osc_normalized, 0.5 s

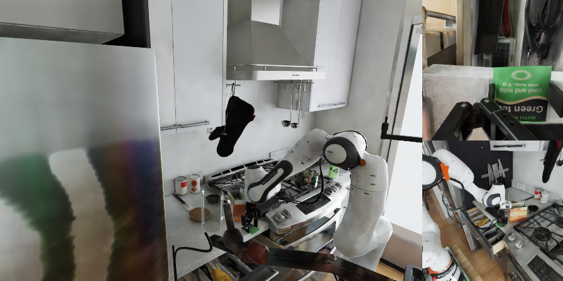R 487 -1 8, -1 -1 -100, 7 100 -1, 64. Camera -157 953 782, 68 -69 -25, -71 -70 0

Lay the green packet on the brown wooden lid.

[0.000, 0.001, 0.019, 0.000, 0.000, 0.000, 0.47]
